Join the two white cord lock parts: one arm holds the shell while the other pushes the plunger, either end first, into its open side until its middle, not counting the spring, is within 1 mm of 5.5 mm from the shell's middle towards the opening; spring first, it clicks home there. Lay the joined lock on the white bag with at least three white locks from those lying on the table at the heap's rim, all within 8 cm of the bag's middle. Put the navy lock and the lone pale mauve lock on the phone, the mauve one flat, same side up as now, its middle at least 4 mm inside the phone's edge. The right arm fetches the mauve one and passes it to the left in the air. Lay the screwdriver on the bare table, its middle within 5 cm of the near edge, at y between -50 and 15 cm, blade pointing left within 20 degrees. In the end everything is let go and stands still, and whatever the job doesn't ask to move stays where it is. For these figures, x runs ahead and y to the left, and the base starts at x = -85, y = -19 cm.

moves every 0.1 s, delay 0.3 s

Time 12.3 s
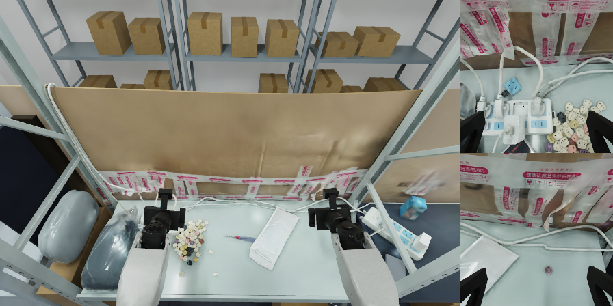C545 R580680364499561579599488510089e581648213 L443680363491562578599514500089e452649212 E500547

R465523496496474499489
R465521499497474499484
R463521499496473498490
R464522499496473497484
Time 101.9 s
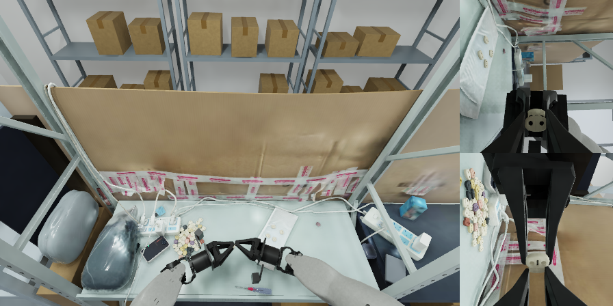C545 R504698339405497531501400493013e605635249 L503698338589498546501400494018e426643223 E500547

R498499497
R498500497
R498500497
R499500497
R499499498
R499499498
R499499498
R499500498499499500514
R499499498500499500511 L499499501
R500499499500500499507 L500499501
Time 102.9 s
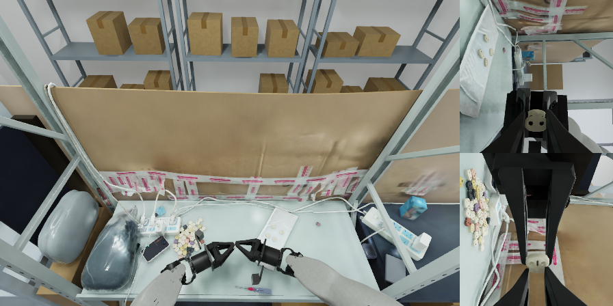C545 R505698339405497531501400494013e606635248 L503698337589498546501400494018e426643223 E500547

R502498505 L501499499
R503495510 L502499498
R502496508 L501499498
R510497506499503502500 L501499499
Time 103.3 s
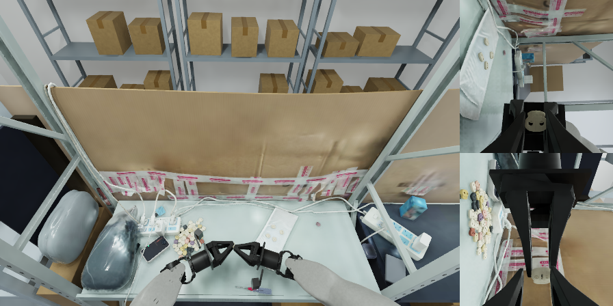C545 R503699335404497528501400495024e606636248 L503697338588498547502400493018e426643223 E500547

R518497505498504503500
R524499505494509507500
R529502505491513510500
R531507501487515513500
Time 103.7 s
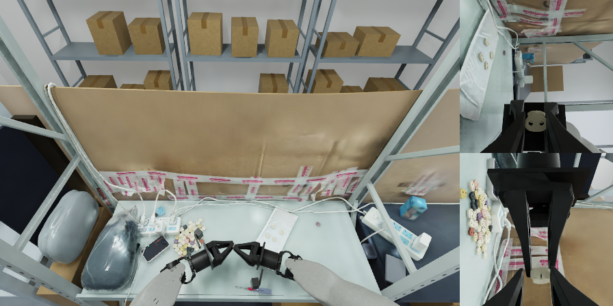C545 R505697337405495531504400496024e606636246 L503697338588498547502400493018e426643223 E500547

R531508500486516515500
R532507502486518516500e492511466 L496499494
R532507505486518516500e489511466 L492500489
R529507505485518517500 L500506490502500508500
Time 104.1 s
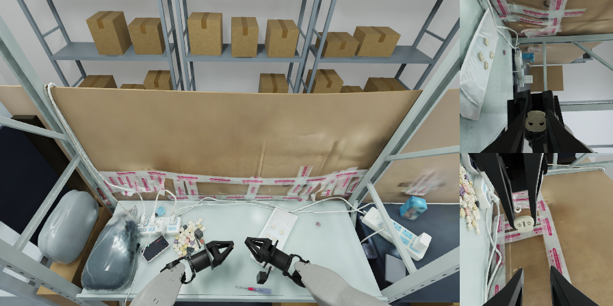C545 R517697341415486551522403508024e607638240 L503697338588498547502400493018e426643223 E500547

R524508502485517517500 L508512493504500515500
R526506504486517516500 L519512501506499521500
R527505505486517516500 L527510506508500522500
R529504507486518517500e484507473 L530508509509500523500
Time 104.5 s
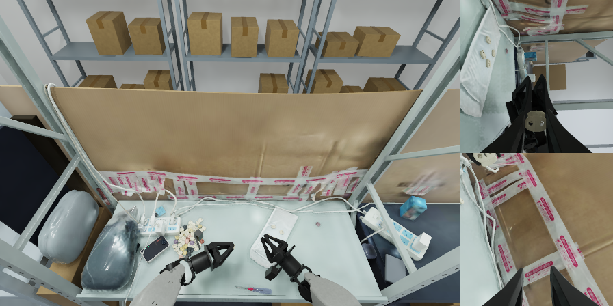C545 R533699346437481575546413517024e604641229 L503700337588506547512401491018e425643222 E500547

R528504508486518517500e483507474 L533509510508500524500
R525504506486518517504 L534503515509500524500
R523506504486517516504 L534501517510500524500
R527505505487518516500 L533503516510500524500
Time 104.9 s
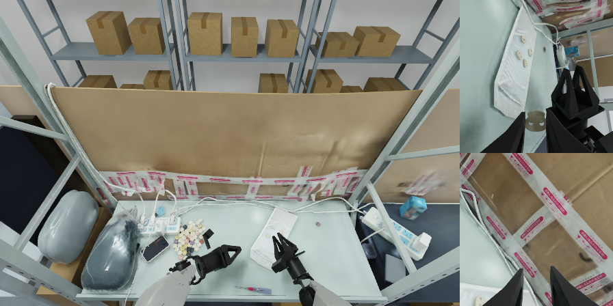C545 R547700352463485592570430517024e601644220 L512708338581533549546413483018e427643223 E500547

R529504508487519516500 L533504514509501524500
R528504509487518517500 L534505514509501524500
R526503509487518517500 L534504515509500524500
R526502509487518517500 L533505516509500523500
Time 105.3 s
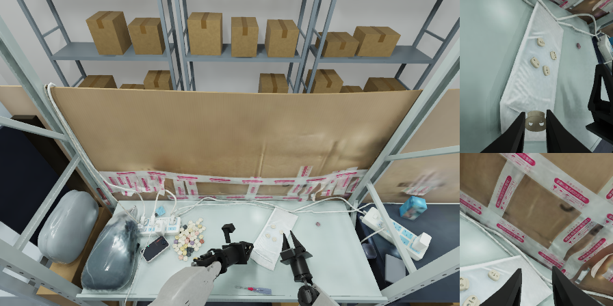C545 R559704353489500599586451509027e595646213 L523713343564555553574439474018e434644229 E500547

R526502509487518517500 L532509514508500523500
R526503508487517517500 L527511512507500521500
R526504508487517516500 L524510510506500518500
R526503509487517516500 L516510507505500515500
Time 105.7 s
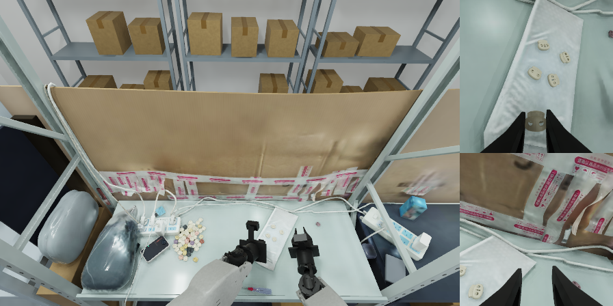C545 R572705358514518597596473492027e590647211 L534717348542567561591472468018e445645236 E500547

R524502509488517516500 L509512504504500513500
R519500510490515514500 L505511502503501508500
R516497511492512512500 L503511501502500504500
R512498509493510509500 L498506501
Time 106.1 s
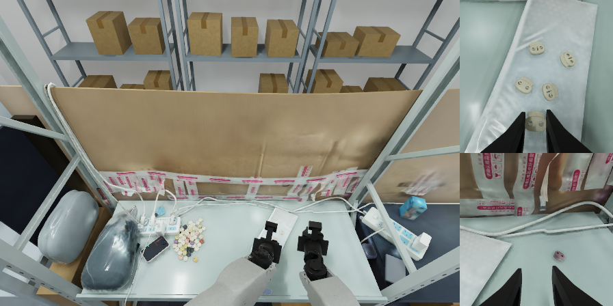C545 R584709360529542586596490472027e583648213 L542721351527571565594495467018e456645241 E500547

R512499506494509508500e484500513
R505498504497505505500 L500498501
R498498503 L501498501
R497499501 L501498501
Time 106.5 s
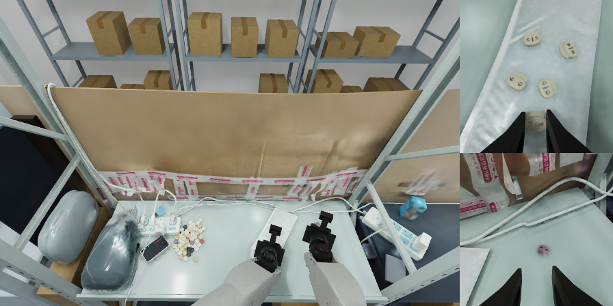C545 R591709363536555576591499458027e578649217 L542726351524571566594500466018e459644243 E500547

R498499500 L500498501
hold
hold
hold
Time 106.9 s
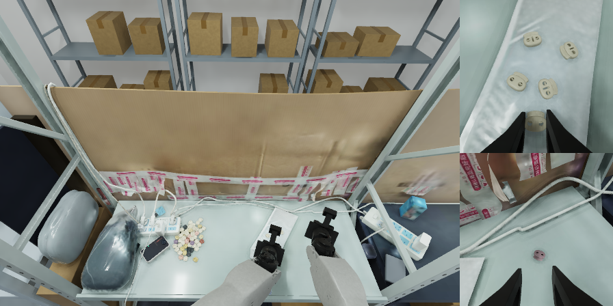C545 R592708365536555575590501456027e576649219 L542725351524571566594500466018e459644243 E500547

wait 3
L500499500500500500514
L500498500500500500510
L501498500500500500506
hold
hold
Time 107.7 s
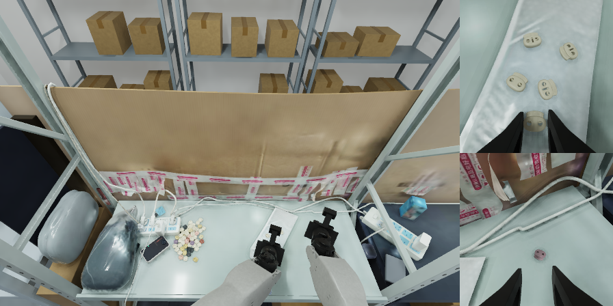C545 R592708365536556575590501456027e576649219 L542725351524571566594500466028e459644243 E500547

hold
R500505502501505499500 L497490498
R501511505502511499500 L495480495
R498517507502516499506 L480473489500501500500
R495515512504518498506 L460475484
R495511514504517498505 L446486478
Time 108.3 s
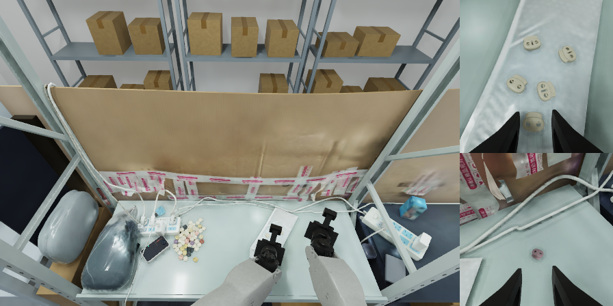C545 R593712363542555572586500449027e572648222 L542720352524570567594500466028e456644241 E500547

R495510514503515499500 L442493478498500501500
R499508511502512499500 L452495481
R500507510502511498500 L462493485
R502503508502506498500 L474494489
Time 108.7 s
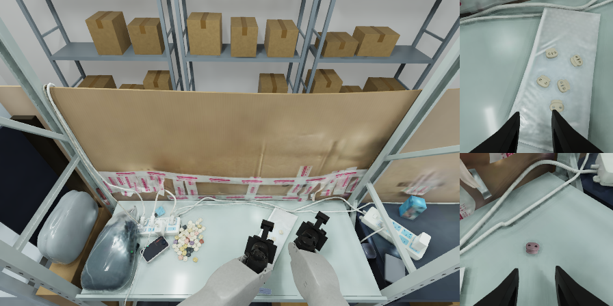C545 R591719366559552562572501431033e562647233 L526711347524570567594501466028e441644236 E500547

R502501507 L484495490
R502497507 L493498492
R504499504 L497501494
R504500503 L500502495
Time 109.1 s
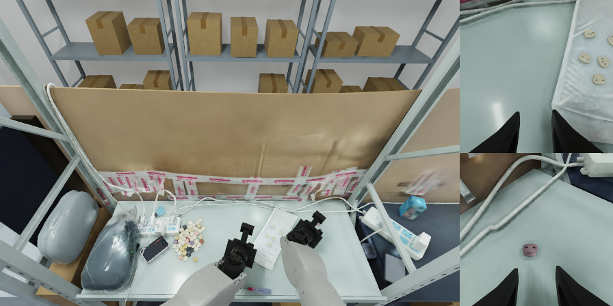C545 R592721369566550556565501424033e558644241 L513708344523570568594502466028e429643231 E500547

R505500504 L501501496
R504498503 L501501496
R503495504 L501500497
R503496503
